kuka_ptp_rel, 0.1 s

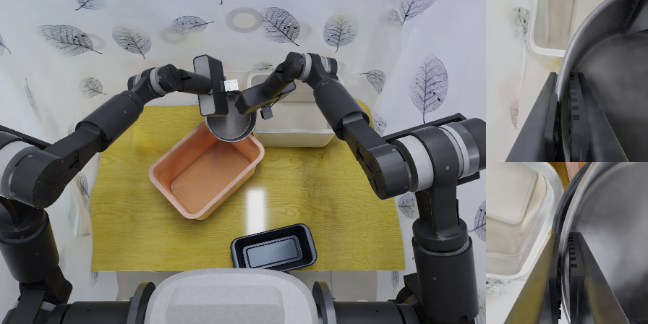R joints 39 106 94 67 27 49 153, 565 -47 281, 17 29 -94, -47 86 18, 4. L joints -63 103 74 -94 -35 -30 -87, 596 20 319, 39 -39 -83, -92 -13 -37, 5. Camera 73 -32 1182, 34 1 -94, 0 -100 -2

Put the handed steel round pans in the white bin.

R: PTP_REL {A1 0.02, A2 0.01, A3 -0.02, A4 -0.03, A5 0.03, A6 -0.10, A7 -0.20}
R: GRIP(0.0)
L: PTP_REL {A1 0.00, A2 0.00, A3 -0.03, A4 0.00, A5 0.00, A6 -0.02, A7 0.16}
L: GRIP(36.0)
